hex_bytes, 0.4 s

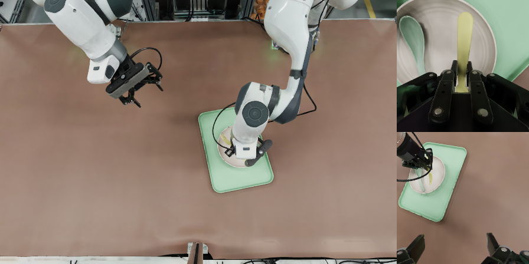R -173 631 349, 37 92 -17, -82 23 -53, 86. L 138 862 232, 0 100 0, -71 -1 -71, 13. Camera 937, -2 94 34, 100 2 0

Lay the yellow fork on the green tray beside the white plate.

8008008008008008000006518428048077FFA6FFED
